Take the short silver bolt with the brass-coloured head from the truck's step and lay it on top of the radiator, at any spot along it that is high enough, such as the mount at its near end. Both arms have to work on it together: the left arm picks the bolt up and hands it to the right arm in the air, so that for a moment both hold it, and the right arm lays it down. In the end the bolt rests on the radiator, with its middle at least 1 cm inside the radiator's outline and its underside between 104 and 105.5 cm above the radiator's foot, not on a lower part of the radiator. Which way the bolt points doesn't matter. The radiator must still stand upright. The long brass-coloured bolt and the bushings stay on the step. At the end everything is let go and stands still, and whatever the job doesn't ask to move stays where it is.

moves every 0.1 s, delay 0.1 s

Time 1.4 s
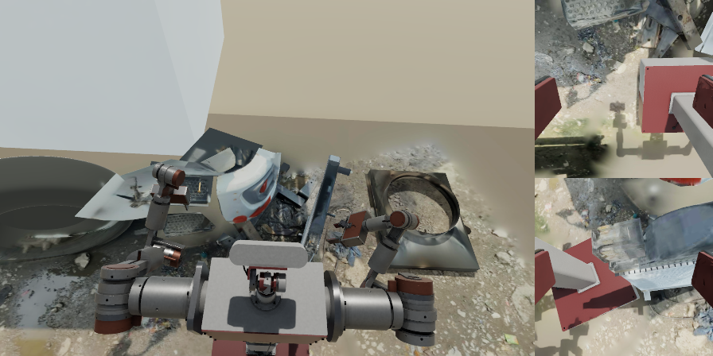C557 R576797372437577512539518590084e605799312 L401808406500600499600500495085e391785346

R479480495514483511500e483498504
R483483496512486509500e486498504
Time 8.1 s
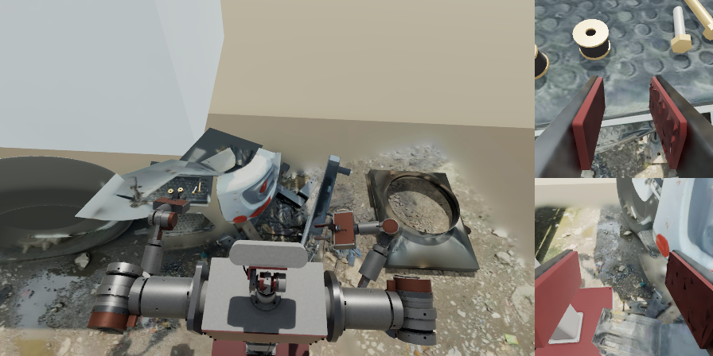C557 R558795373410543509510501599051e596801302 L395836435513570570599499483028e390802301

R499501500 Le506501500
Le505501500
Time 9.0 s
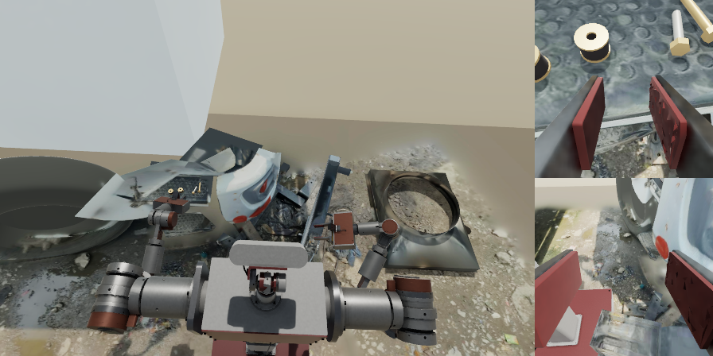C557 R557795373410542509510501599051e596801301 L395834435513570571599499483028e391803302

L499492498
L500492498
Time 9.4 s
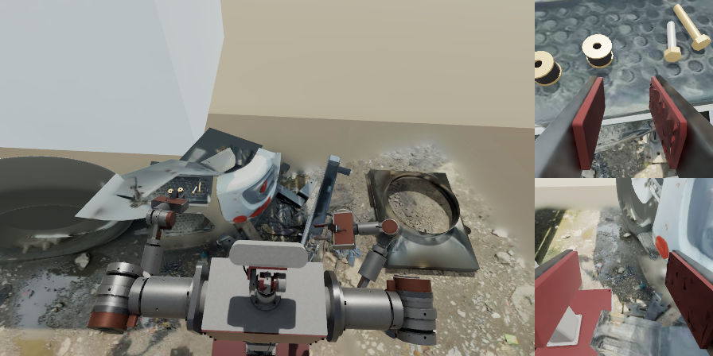C557 R557795373410542509510501599051e596801301 L395830433513570571599499483028e391802302

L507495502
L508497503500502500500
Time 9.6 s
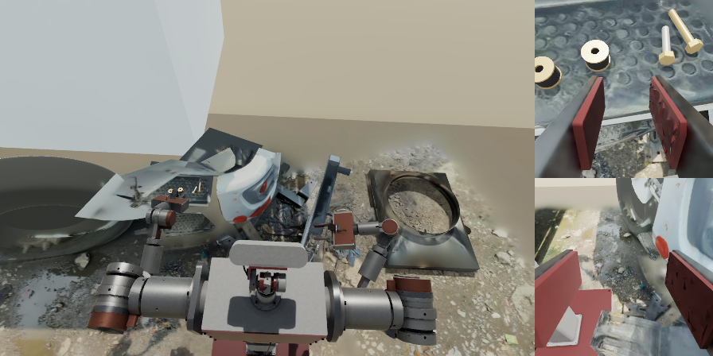C557 R557795373410542509510501599051e596801301 L396829433513570570598500482028e391802302

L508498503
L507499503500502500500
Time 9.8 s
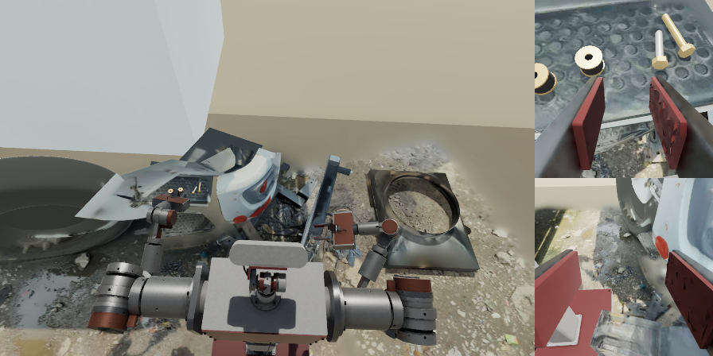C557 R557795373410542509510501599051e596801301 L397828434514570570598500481028e391802303

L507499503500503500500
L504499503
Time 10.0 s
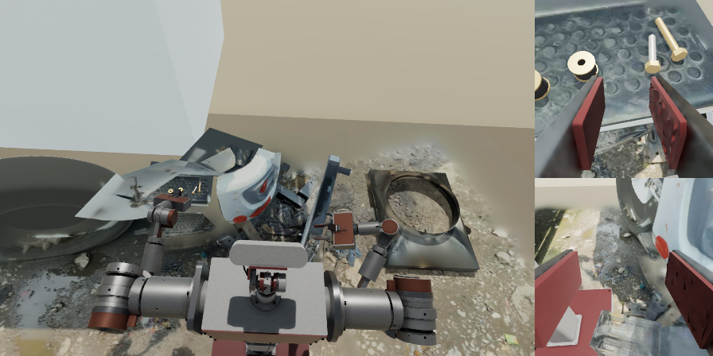C557 R557795373410542509510501599051e596801301 L399828435515569570598500479028e391802304

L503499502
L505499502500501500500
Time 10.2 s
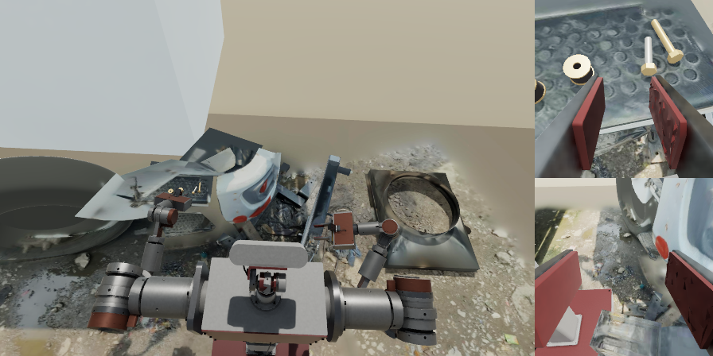C557 R557795373410542509510501599051e596801301 L400828435516569570598500478028e390802304

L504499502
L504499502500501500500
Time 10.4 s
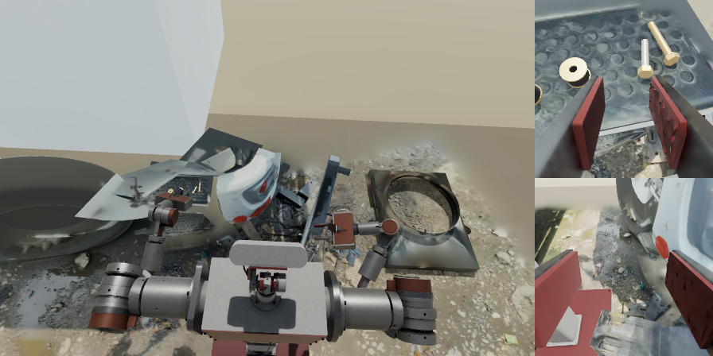C557 R557795373410542509510501599051e596801301 L401827436516569570597500478028e390802305

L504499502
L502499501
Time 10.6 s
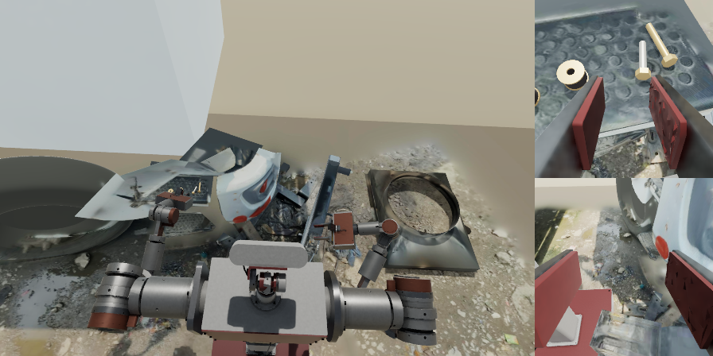C557 R557795373410542509510501599051e596801301 L402827436517569570597500477028e391802305

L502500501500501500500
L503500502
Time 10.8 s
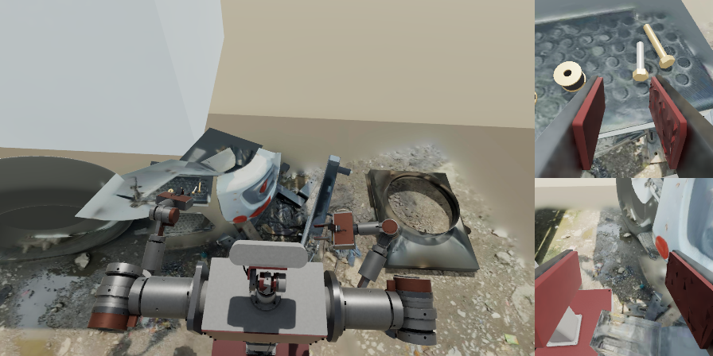C557 R557795373410542509510501599051e596801301 L402827436517570570597500476028e391802306

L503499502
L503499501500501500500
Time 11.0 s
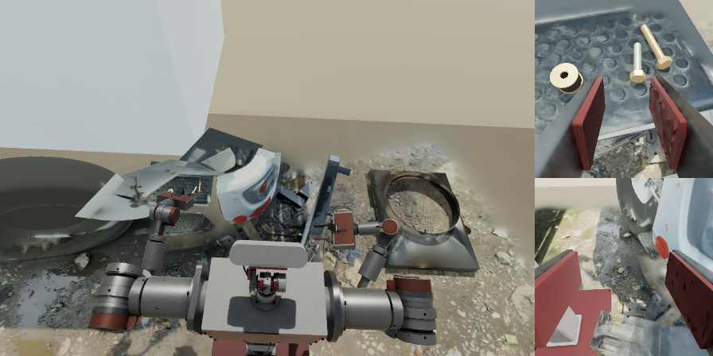C557 R557795373410542509510501599051e596801301 L403827436518570570597500476028e391802306

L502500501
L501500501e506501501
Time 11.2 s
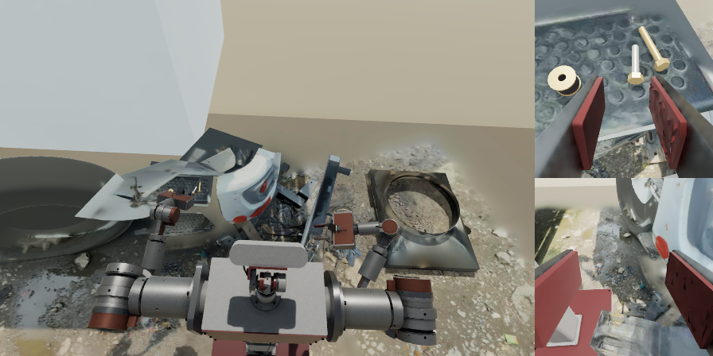C557 R557795373410542509510501599051e596801301 L403827437518570570597500475028e391802306

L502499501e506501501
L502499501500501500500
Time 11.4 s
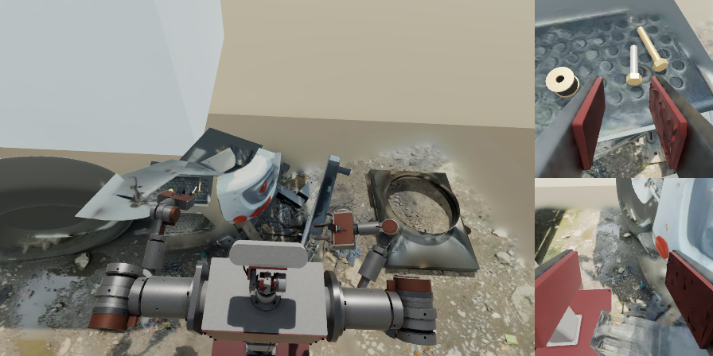C557 R557795373410542509510501599051e596801301 L404827437518570569597500475028e392802307

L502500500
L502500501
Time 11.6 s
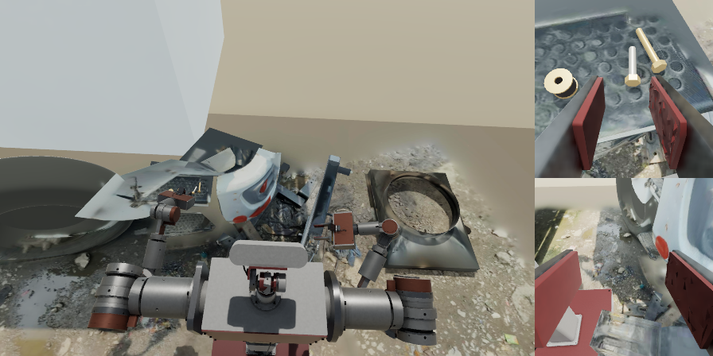C557 R557795373410542509510501599051e596801301 L404827437519570569597500474028e392802307

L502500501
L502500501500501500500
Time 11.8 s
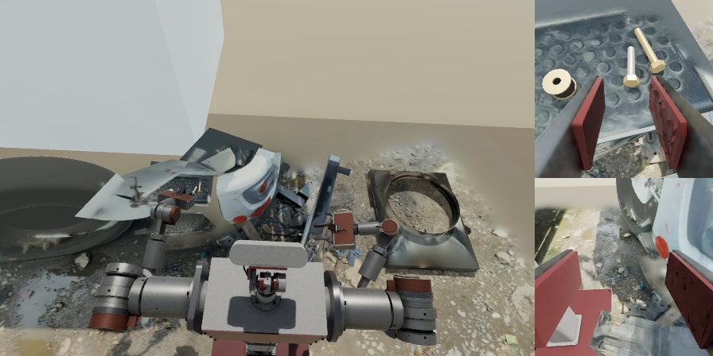C557 R557795373410542509510501599051e596801301 L405827437519570569597500474028e392802307

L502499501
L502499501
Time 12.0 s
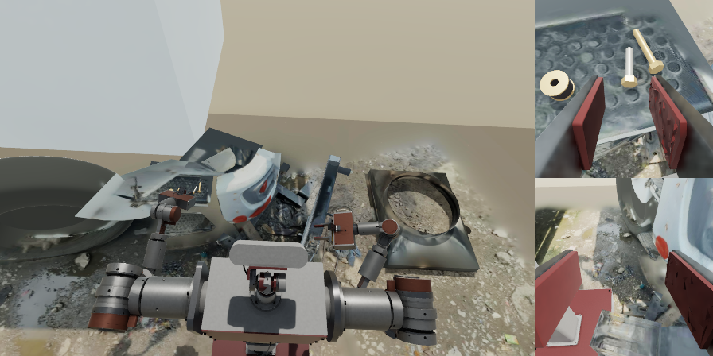C557 R557795373410542509510501599051e596801301 L405827437519570569596500474028e392802307

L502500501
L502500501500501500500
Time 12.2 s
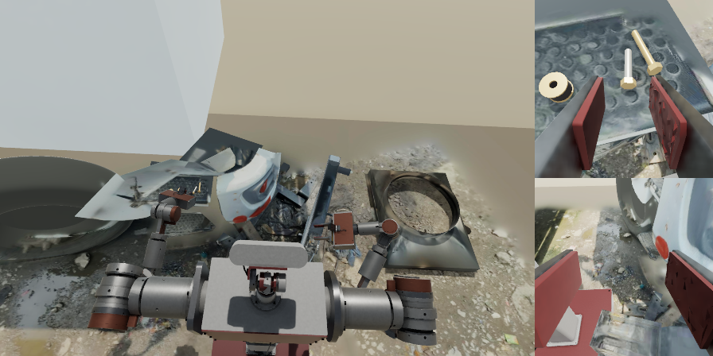C557 R557795373410542509510501599051e596801301 L406827437519570569596500473028e392802308

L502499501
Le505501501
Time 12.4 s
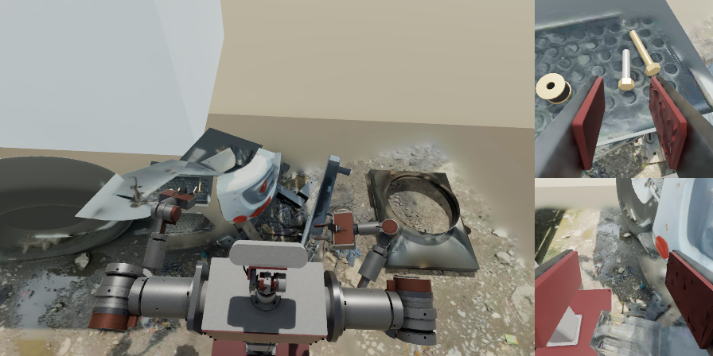C557 R557795373410542509510501599051e596801301 L406827438520570569596500473028e392802308

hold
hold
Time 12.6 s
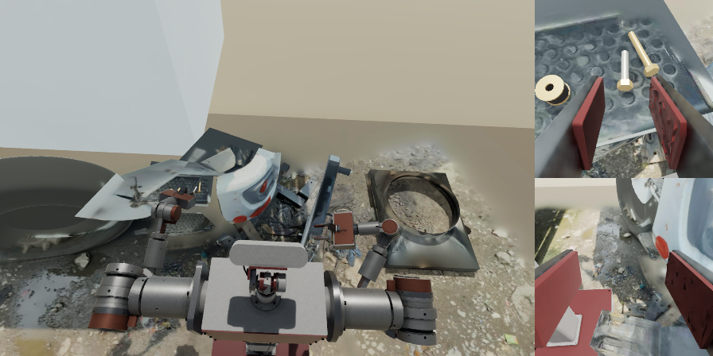C557 R557795373410542509510501599051e596801301 L406826438520570569596500472028e392802308

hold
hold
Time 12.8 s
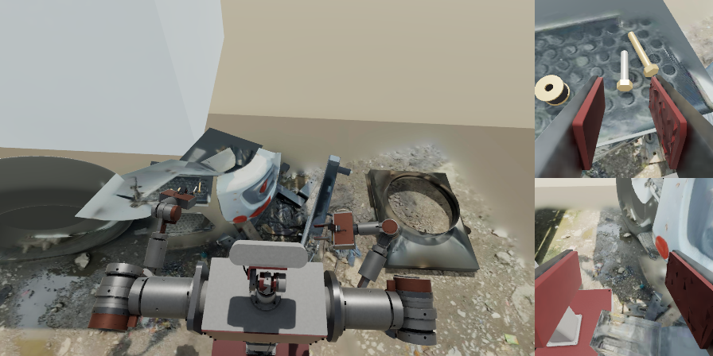C557 R557795373410542509510501599051e596801301 L406826438520570569596500472028e393802308

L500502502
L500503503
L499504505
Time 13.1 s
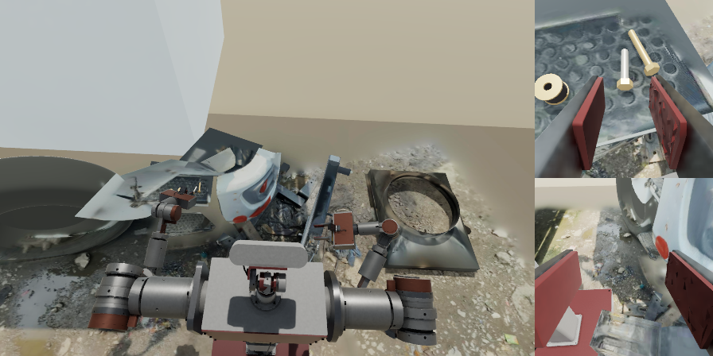C557 R557795373410542509510501599051e596801301 L406827438520570569596500472028e393802309

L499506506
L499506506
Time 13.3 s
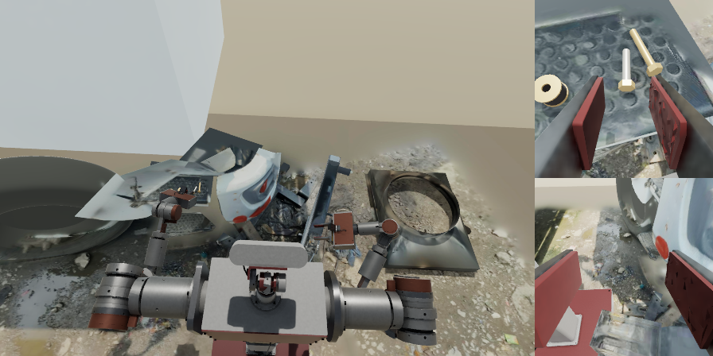C557 R557795373410542509510501599051e596801301 L406828439520570568596500472028e393802309

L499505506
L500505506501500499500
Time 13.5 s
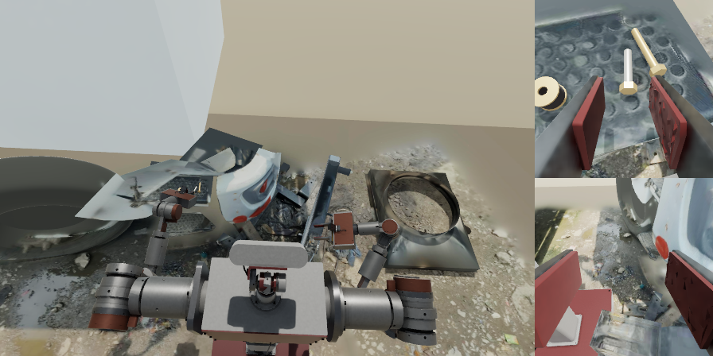C557 R557795373410542509510501599051e596801301 L406830440520570568596500472027e393801310

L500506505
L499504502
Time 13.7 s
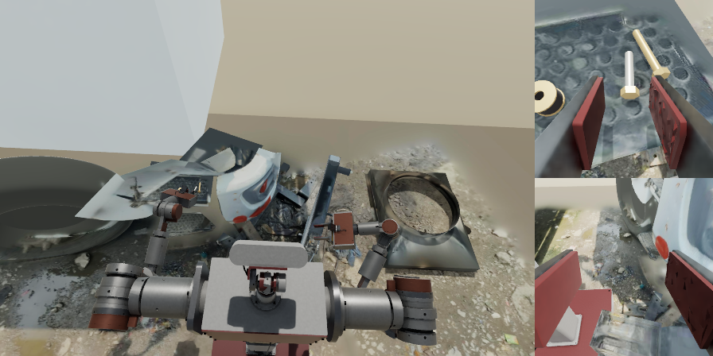C557 R557795373410542509510501599051e596801301 L406831441521569569596499472027e393801310

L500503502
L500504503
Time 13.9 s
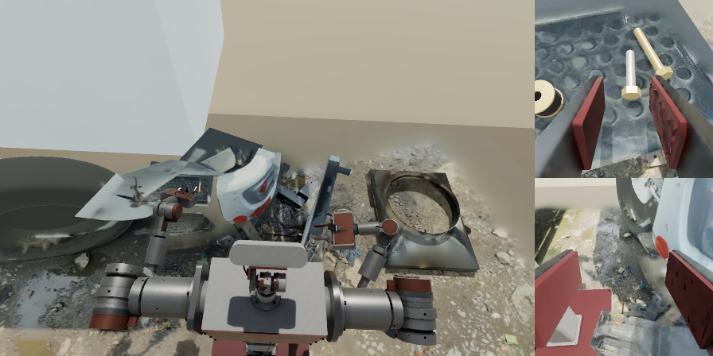C557 R557795373410542509510501599051e596801301 L406832442521569569596499472027e393801310

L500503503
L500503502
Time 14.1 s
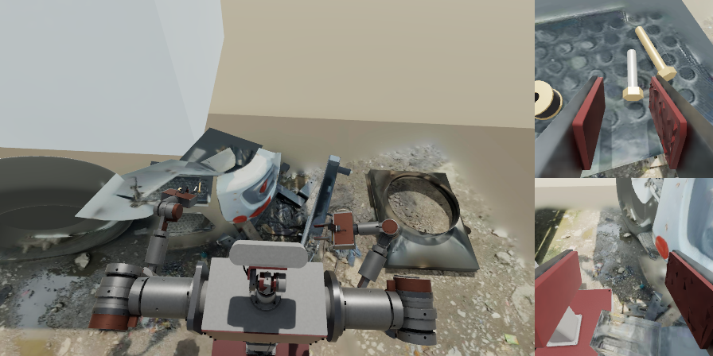C557 R557795373410542509510501599051e596801301 L406833442520569569596499472027e393801311

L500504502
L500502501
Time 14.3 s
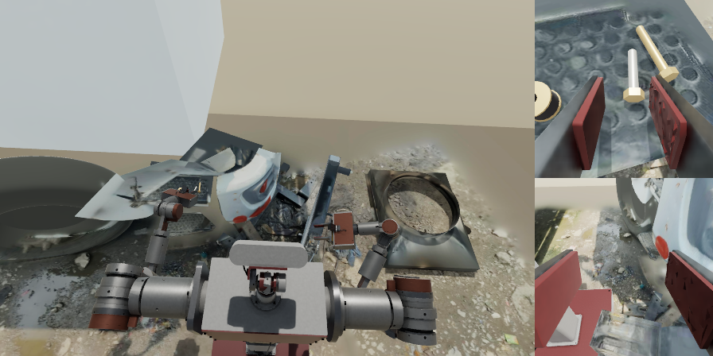C557 R557795373410542509510501599051e596801301 L406833443520569569596499472027e393801311

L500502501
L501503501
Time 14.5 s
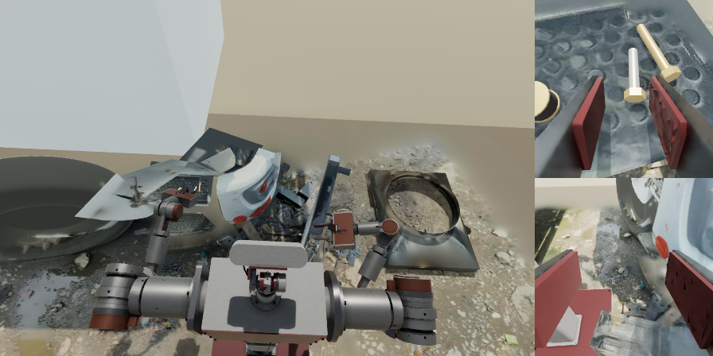C557 R557795373410542509510501599051e596801301 L406834443520569569596499472027e393801311

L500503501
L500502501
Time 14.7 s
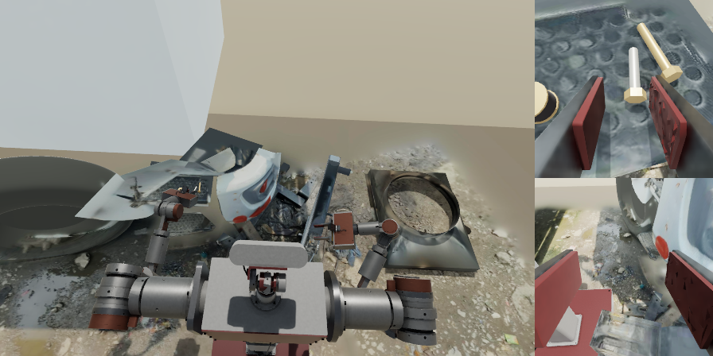C557 R557795373410542509510501599051e596801301 L406834443520569569596499472027e393801311

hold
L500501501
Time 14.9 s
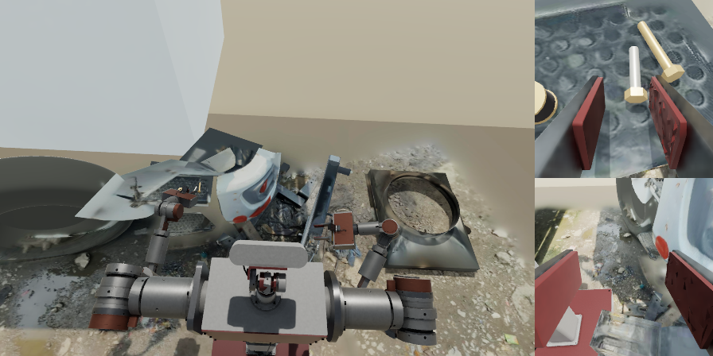C557 R557795373410542509510501599051e596801301 L406835444520569569596499472027e393801311

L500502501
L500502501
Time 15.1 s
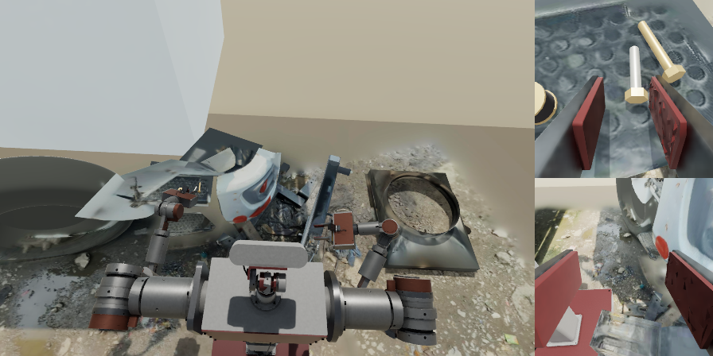C557 R557795373410542509510501599051e596801301 L406835444520569569596499472027e393801311

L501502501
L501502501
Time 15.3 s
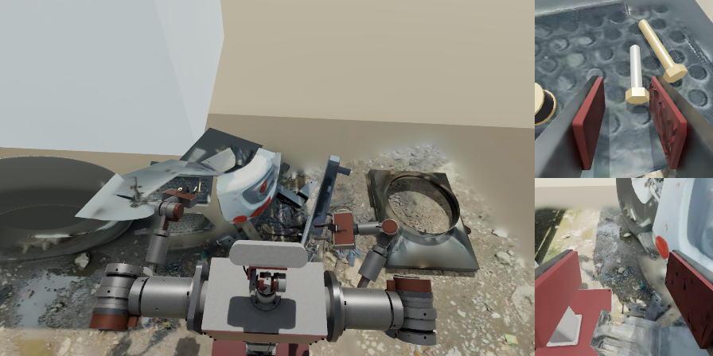C557 R557795373410542509510501599051e596801301 L406836444520569569596499472027e393801311

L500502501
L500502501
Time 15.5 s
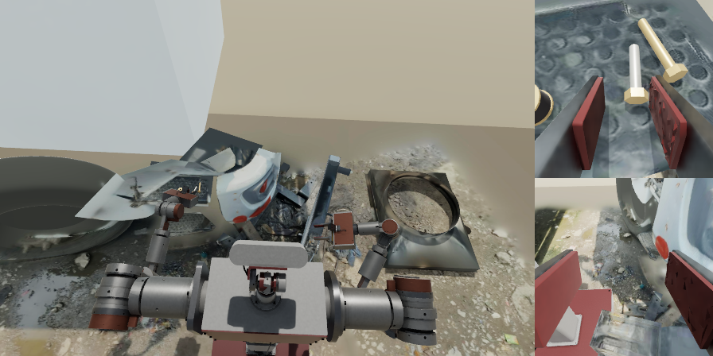C557 R557795373410542509510501599051e596801301 L406836444520569569596499472027e393801311

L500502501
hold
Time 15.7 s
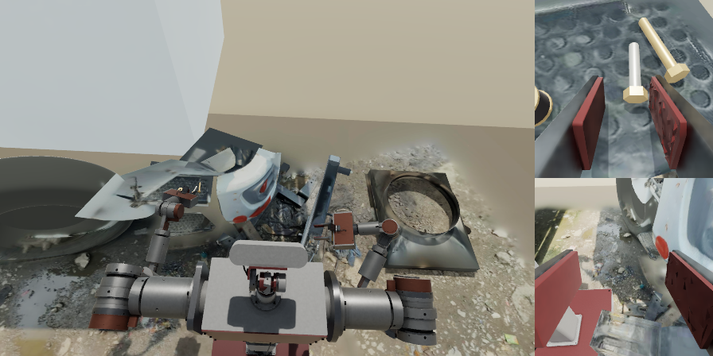C557 R557795373410542509510501599051e596801301 L406837444520569569596499472027e393801311

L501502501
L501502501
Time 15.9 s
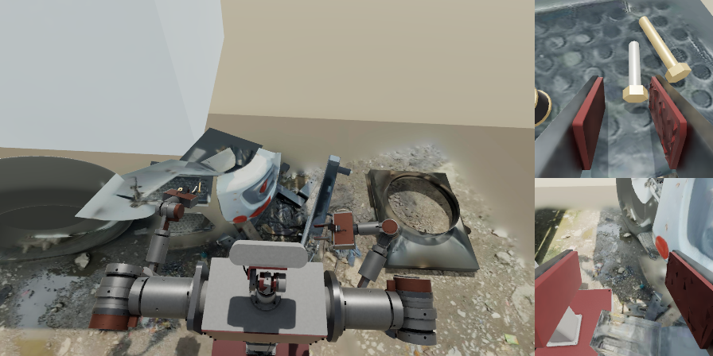C557 R557795373410542509510501599051e596801301 L406837444520569569596499472027e393801312

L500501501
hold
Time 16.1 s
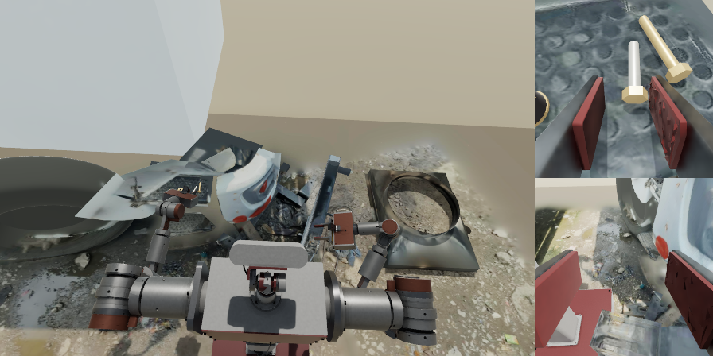C557 R557795373410542509510501599051e596801301 L406837445520569569596499472027e393801312

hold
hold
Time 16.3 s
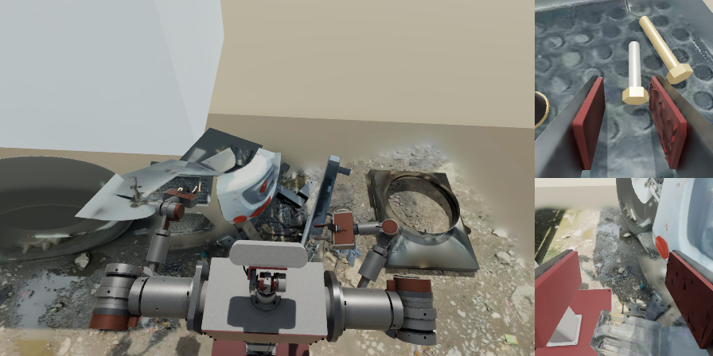C557 R557795373410542509510501599051e596801301 L406837445520569569596499472027e393801312

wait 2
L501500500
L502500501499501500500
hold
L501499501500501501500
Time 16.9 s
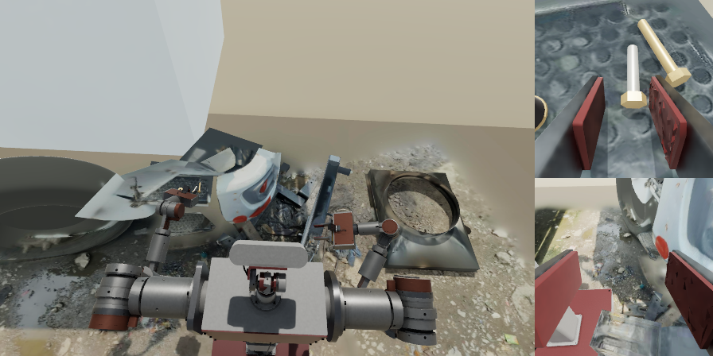C557 R557795373410542509510501599051e596801301 L407837445521569569596499472027e393801312

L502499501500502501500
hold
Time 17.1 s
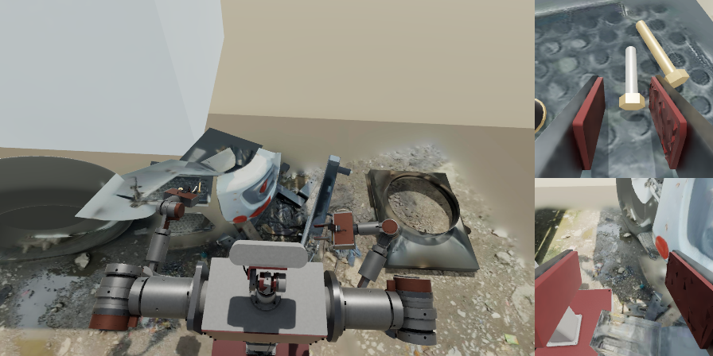C557 R557795373410542509510501599051e596801301 L407837446521569569596500471027e393801313

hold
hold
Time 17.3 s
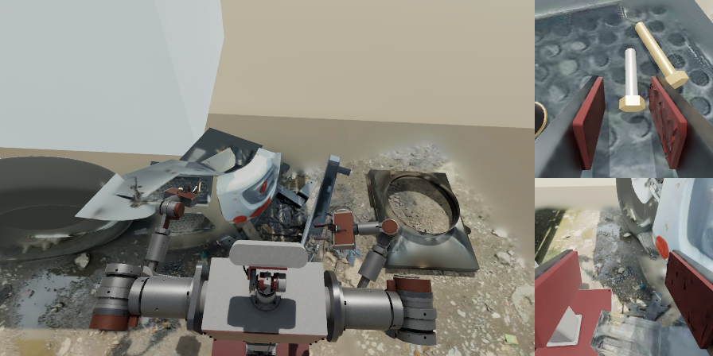C557 R557795373410542509510501599051e596801301 L407837446522570569595500470027e392801313

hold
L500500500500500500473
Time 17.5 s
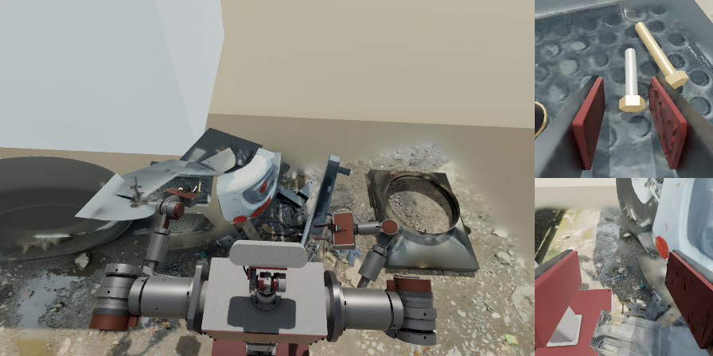C557 R557795373410542509510501599051e596801301 L407837446522570569595500470027e392801313

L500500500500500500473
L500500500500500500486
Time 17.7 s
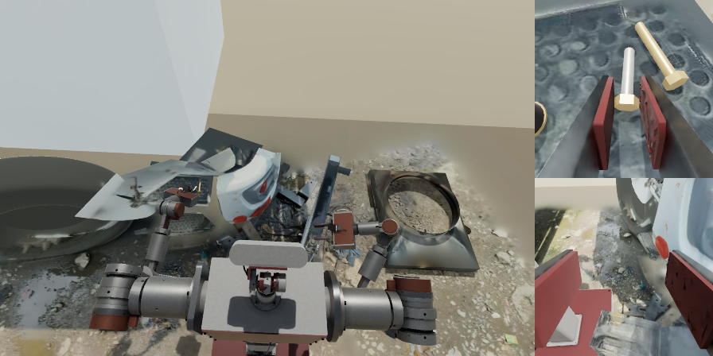C557 R557795373410542509510501599051e596801301 L407837446522570569595500470015e392801313

L501500500500500500486
L500500500500500500486
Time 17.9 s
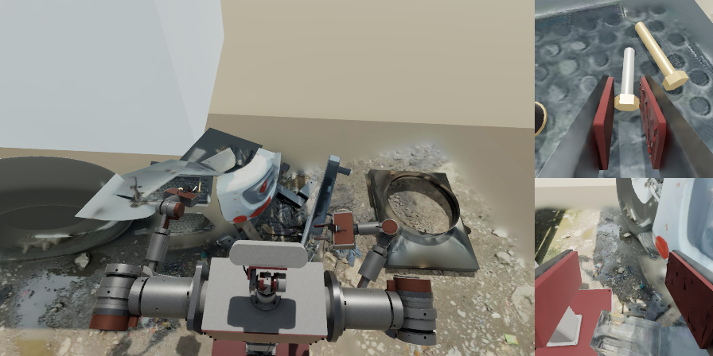C557 R557795373410542509510501599051e596801301 L407837446522570569595500470015e392801313

L500497500
L500494500
L500490500
